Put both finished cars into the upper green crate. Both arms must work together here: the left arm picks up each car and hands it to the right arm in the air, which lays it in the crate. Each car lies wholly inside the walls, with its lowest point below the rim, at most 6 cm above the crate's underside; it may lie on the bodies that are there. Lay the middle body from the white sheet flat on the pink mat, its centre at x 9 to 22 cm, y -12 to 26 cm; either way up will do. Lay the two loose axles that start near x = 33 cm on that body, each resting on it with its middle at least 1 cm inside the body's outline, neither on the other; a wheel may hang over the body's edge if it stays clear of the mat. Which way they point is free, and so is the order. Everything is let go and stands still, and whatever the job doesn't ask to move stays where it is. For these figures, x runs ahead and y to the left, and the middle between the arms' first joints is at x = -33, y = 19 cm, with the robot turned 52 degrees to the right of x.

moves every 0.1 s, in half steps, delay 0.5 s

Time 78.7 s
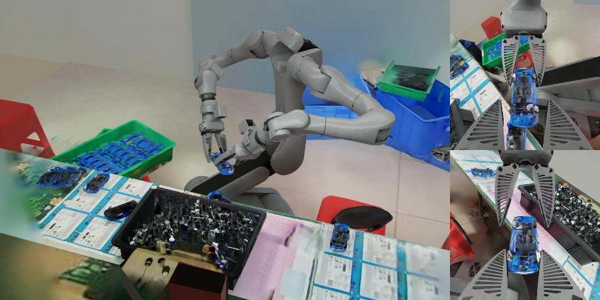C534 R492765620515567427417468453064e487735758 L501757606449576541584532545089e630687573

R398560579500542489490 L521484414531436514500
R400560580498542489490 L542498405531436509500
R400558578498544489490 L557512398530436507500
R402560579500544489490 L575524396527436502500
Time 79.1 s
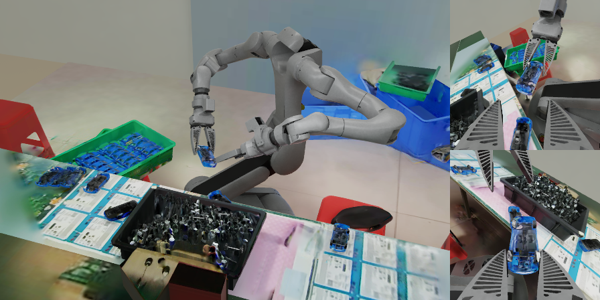C534 R475766632503565424409470471064e494735771 L501748599431562537565531570090e644694585

R400558578500544489490 L587530398527438497500
R401558576498546489490 L597538406524444494500e521514604
R401558576498546489490 L602544414522446493500e511512596
R403560577498548489490 L610544424521446491496
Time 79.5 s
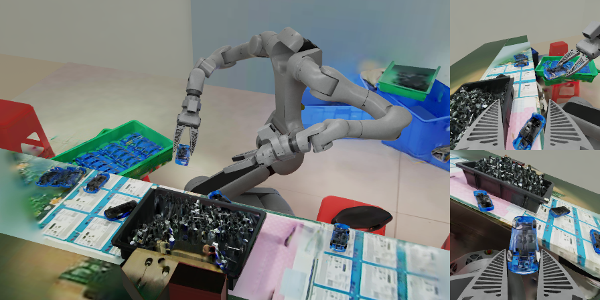C534 R453775646484563424403476501064e504736781 L506744581413548513525519595090e657702605

R401556576497550490490e529552457 L615544432519450488500
R404558575496552492490e527556444 L621550445518452485500
R404560573496554492490 L623552452519454484500
R406562574495556492490 L628550465520454482500
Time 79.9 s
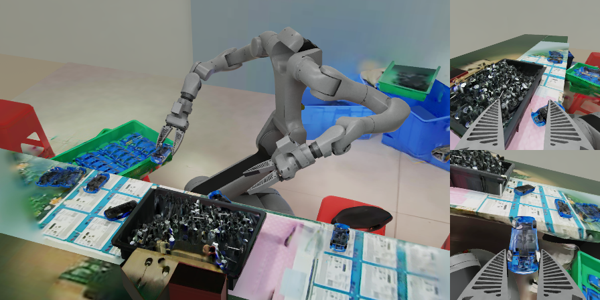C534 R431784661464563431407481532064e511740782 L523750561414550485484502599090e663705625

R407560572495556492490 L632548473518454481500e496496545
R407558572494558493490 L635546487518456479500e497486542
R405558571493560495490 L632542496518458479500
R408562570493564497490 L636538506518458475500
